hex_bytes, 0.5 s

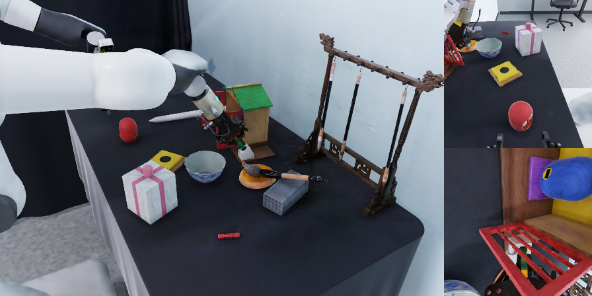R 52 557 898, 52 83 19, 79 -55 28, 8. L -333 532 1065, 40 61 -68, -87 0 -50, 68. Camera 621, 0 54 84, 100 0 0

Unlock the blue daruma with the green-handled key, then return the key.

80E7FA7F5814806801FFF800800800800800800002
